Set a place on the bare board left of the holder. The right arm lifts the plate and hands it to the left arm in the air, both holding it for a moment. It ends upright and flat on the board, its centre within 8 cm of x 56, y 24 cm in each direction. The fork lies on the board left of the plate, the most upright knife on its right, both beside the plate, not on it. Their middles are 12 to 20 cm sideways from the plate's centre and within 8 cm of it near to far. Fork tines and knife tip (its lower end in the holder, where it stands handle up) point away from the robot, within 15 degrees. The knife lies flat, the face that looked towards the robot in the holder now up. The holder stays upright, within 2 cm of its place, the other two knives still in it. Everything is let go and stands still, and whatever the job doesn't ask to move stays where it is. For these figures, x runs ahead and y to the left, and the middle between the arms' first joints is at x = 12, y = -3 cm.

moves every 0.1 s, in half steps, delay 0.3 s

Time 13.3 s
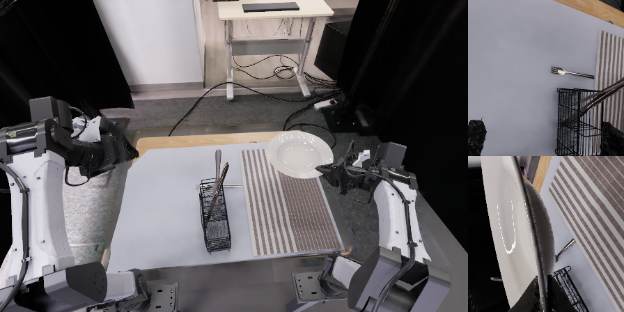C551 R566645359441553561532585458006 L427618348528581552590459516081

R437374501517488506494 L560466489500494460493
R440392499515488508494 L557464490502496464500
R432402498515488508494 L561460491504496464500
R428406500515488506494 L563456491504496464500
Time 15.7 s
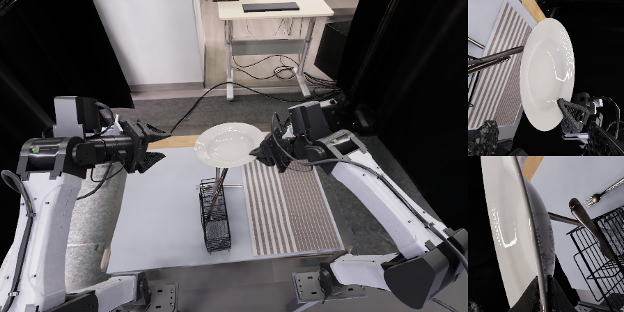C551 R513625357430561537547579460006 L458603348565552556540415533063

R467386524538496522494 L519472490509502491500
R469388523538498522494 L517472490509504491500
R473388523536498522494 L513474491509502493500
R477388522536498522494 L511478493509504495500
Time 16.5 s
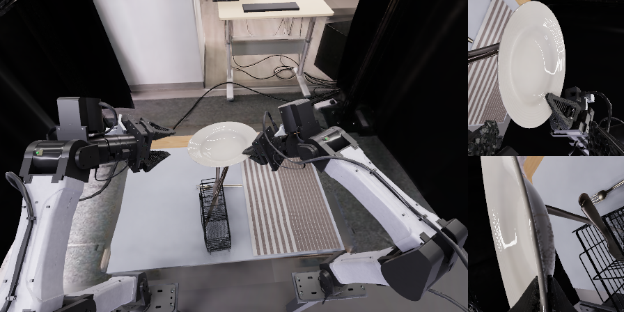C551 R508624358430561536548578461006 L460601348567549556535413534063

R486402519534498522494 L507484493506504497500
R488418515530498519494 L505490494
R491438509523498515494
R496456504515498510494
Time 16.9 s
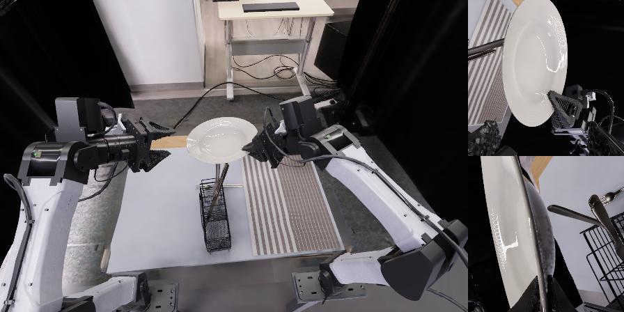C551 R508620359428558539546581464006 L461599347568547557535412532063

R498466498511498507494
R498478498508498505494
R498488496504498504494
hold
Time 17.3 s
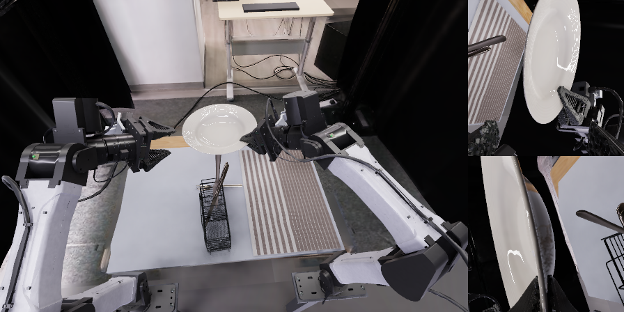C551 R506613361425551543542586471006 L462598346569545557534411530063

R498504500
R500508500
R500508500
R500508500
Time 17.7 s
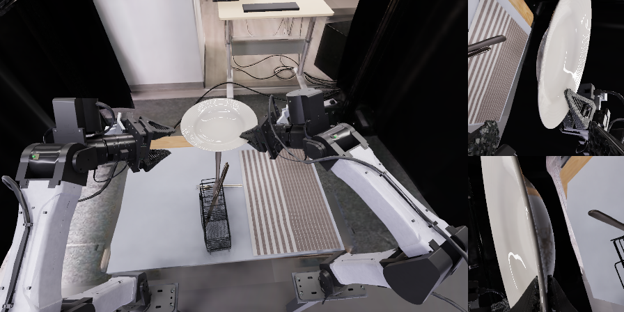C551 R506610361424547545540588475006 L462598346569545557534411530063

R502508502
R502508502
R502508502
R500506500
R500506500
R500506502
R502506502
R500506502 L507508509
R500506500 L516514516502500502500
R500506500 L533526530
R500506500 L538530542504496502500
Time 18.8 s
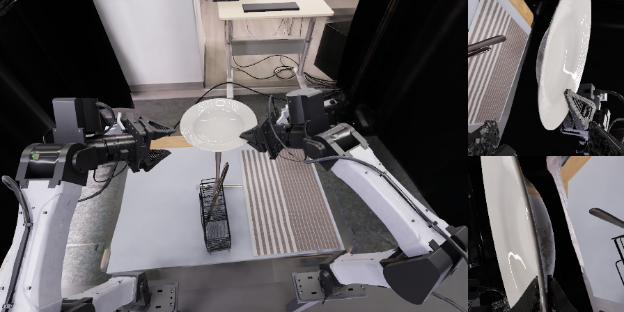C551 R506610361423547544539588474006 L462598346569545556534411530063

R500506500 L529524546506492503500
R500506500 L519518548508488503500
R502506502 L515516548508488505500
R502506502 L513518546506488505500
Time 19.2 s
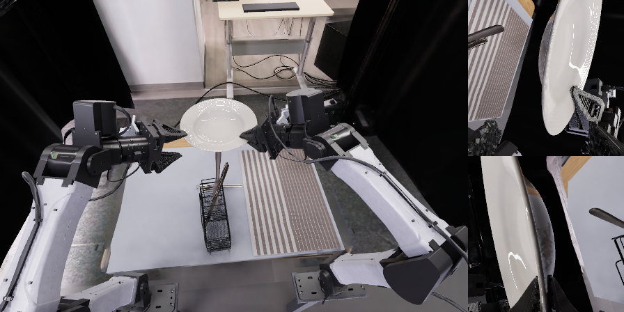C551 R506610361423547544539588474006 L469603348572546552535411529063

R500506500 L509518543504490504500
R498506500 L506514539504490504500
R500506500 L504512535504490502500
R502506502 L501510528504492502500
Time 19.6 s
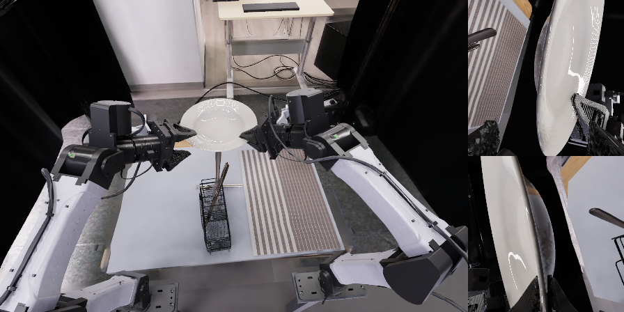C551 R506610361423547544539588474006 L473605351571545554535411527063

R500506500 L501512528504492502500
R500506500 L503512528502492504500
R500506500 L505514529502492504500
L503514527502492504500
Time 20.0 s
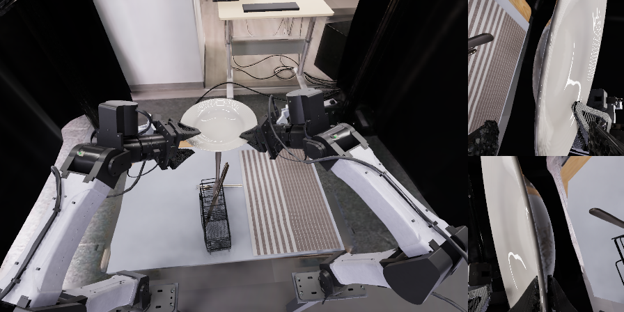C551 R506610361423547544539588474006 L475606353571544555535410527063

L497510524502492502500
L494508521502492502500
L494508519502492502464
L492508519502492504464
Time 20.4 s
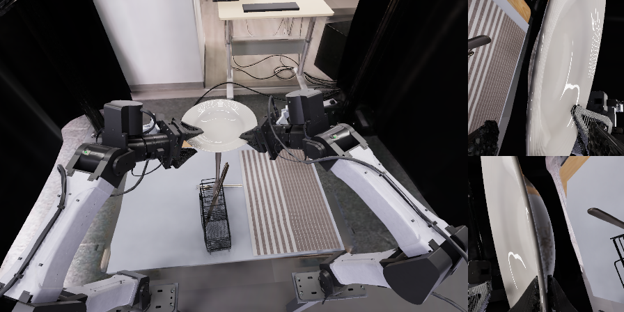C551 R506611361423547544540588474006 L476607355571544555535410527063

L492508519500492504481
L494506515500494504500
L497504512
L497498506
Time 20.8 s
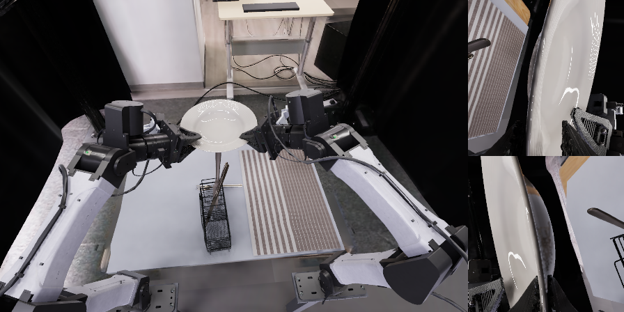C551 R506611361423547544540588474006 L476607356570544556535410527028

L498494502502500500472
L500494500502500498472
L500494498502500498489
L500494498502502498493
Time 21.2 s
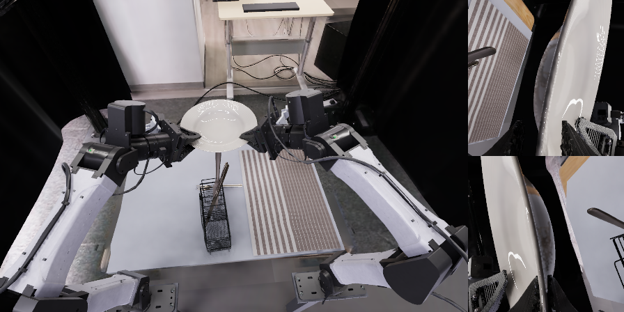C551 R506611361423547544540588474006 L475609357568546557536411528019

L500494498502502498493
L500494498502502500493
L500494498
L500494500
L500494500
L500494500
L500494500
L500494500
L500494498
L502494498
L500496498
L500496498
hold
L502496498
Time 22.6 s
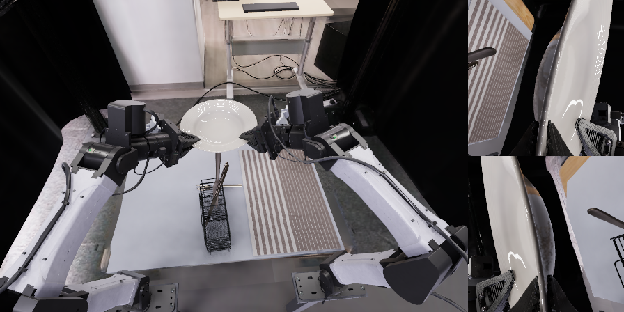C551 R506611361423547544540588474006 L475609357568546558536411528007

hold
hold
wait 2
R500502500500500498534
R500502500500500498534
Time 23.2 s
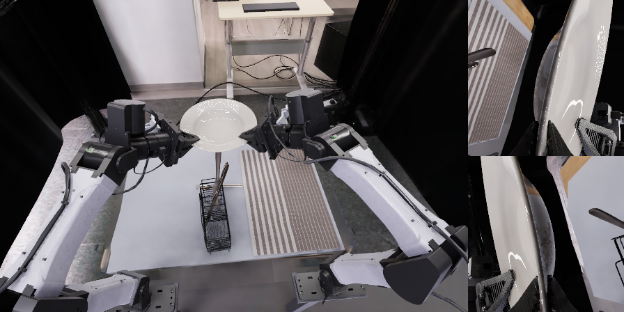C551 R506611361423547544539588475006 L475609358567546558536411528007

R502504498498502498526
R506514497494502495500 L502486504507498495493
R506514497494502495500 L502484504507498495493
R506514497494502495500 L502484504507498495493
R505514494494502495500 L502486504507498495493
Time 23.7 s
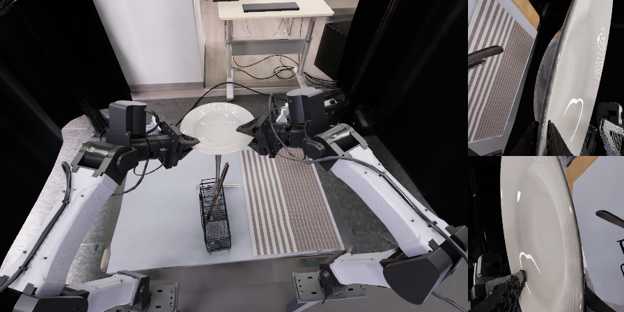C551 R505609361422545545538590477037 L475610357567548556538413530007

R517506488494502495500 L502486504507498495493
R528498483494502495500 L502486504506500497493
R550484469494502495500 L489492507504496496493
R569470459 L479498510502492498493
R567466457 L477502507500490498493
R550488463492498497500 L452508517500482498493
R533516474483498494500 L431512524500474498493
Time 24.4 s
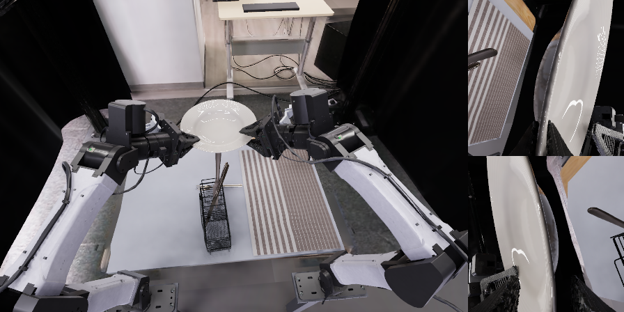C551 R509608359424547545539588474037 L475609358567546558537411528007

R526534485477500491500 L418512529500470498493
R519548496473504491500 L414512529500470498493
R514556504471506491500 L416514527502470500493
R509566513467508490500 L416518527502472500493
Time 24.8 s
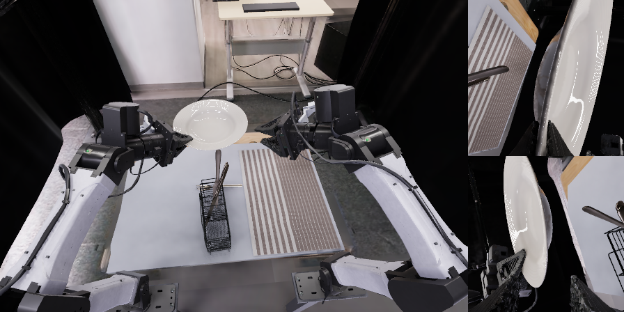C551 R517604356424546547538589473037 L470611360563547561535412532007

R510576519463512490500 L421530521502476500493
R510580521461514490500 L425540520504482500493
R512578521461516490500 L434544517504486500493
R513582524461518490500 L447550510504496500493
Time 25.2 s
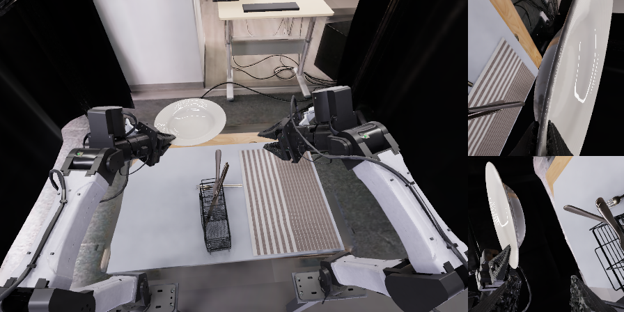C551 R519610356427554543540584463037 L455616366552548571528412539007

R513584524459518487500 L459550507508504501493
R513588524459520487500 L465558506508512501493
R514574516467516488500 L482540502508512501493
R514572516467516488500 L481544504508516501493
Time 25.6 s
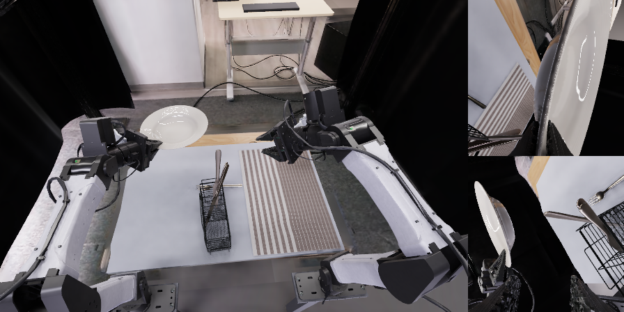C551 R519617359430561537540577450037 L443626369543550575523413544007

R513576513465518488500 L481556506506518501493
R510590519461520486500 L473576507504518498493
R513580513465518486500 L481570504500514500493
R509580511465516486500 L484570500500516498493
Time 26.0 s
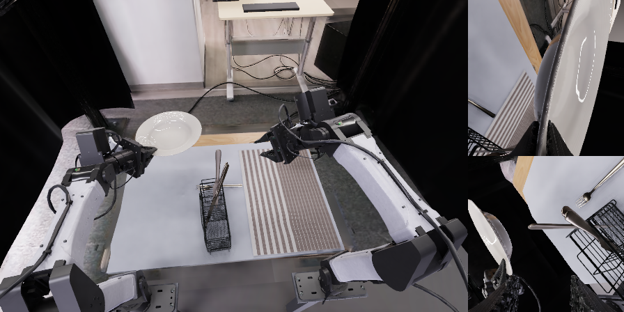C551 R519624361433567533540570440037 L437633369544548576523412542007

R505584509463516486500 L484566500502518498493
R503594512459518485500 L476576501504520498493
R505582509465516486500 L482566498500518498493
R501580506467514486500 L487570494498518496493
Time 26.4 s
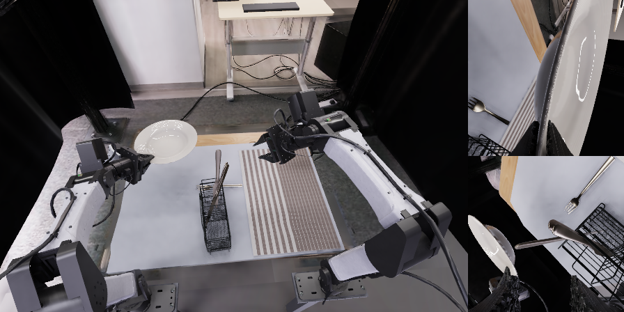C551 R518631364437572529538561431037 L432644371545548575525412542007

R497580506467514486500 L487570494500520496493
R491592507461516486500 L483580494501520494493
R493580505467514486500 L489570491499518494493
R491576507469514488500 L491572487499518492493
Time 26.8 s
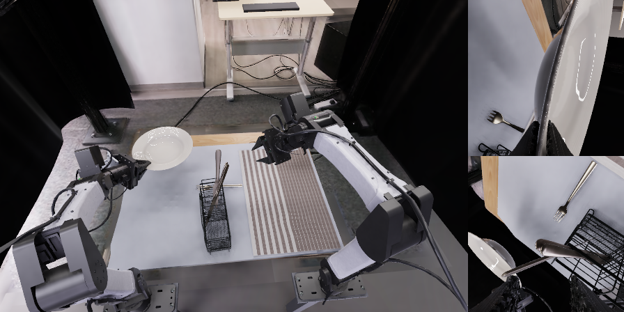C551 R518640367441577524535551422037 L426654372547549574527413540007

R489572511471514489500 L491572487501520492493
R482582514467516486500 L487584489499522490493
R487570511473512487500 L494572483497518490493
R485574512471514487505 L500570482497518488493
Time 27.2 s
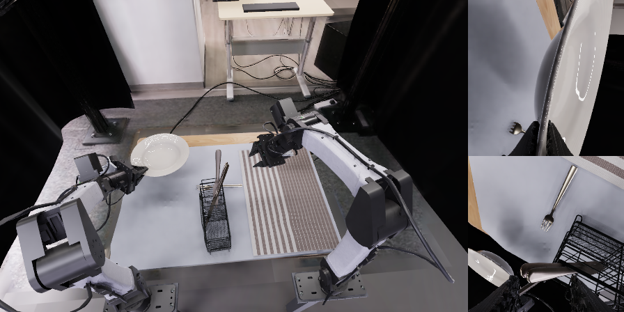C551 R516650369445582516533538414037 L421664373548549573529413539007

R482580514469516487505 L504564484499520488493
R478586518467516486500 L504570484500520486493
R479594512465516486500 L508570481496516485493
R483584506469514487500 L514552483500514486493
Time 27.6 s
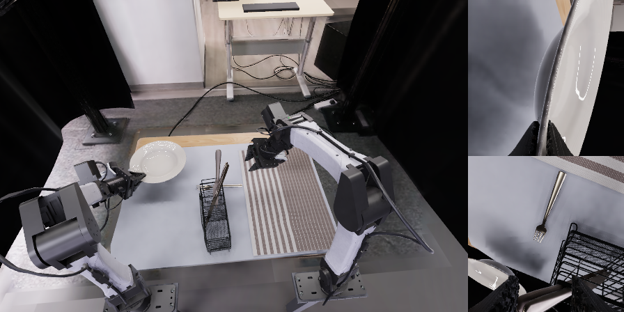C551 R513659371448585508530527408039 L416675374549550571532414539007

R485572504473514487500 L518536486502514486493
R488562501475512489500 L522532482500514484493
R492556499477510489500 L525534479496512481493
R496552496477510489500 L527532475494512479493
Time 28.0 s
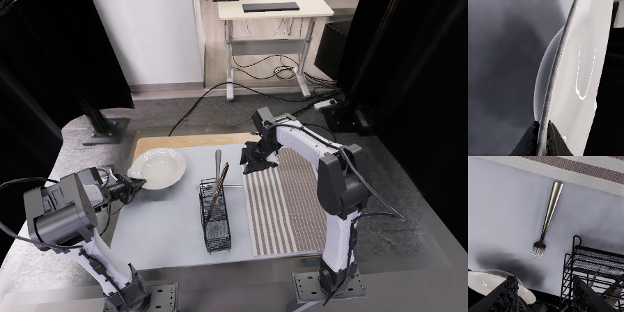C551 R509670375452588500526514404039 L413685374550551570534414538007

R499550492479508490500 L527528475494512479493
R499548488479508488500 L529526473494512479493
R500546486479506488500 L529526471492510479493
R498546486479506490500 L529526471492510479493
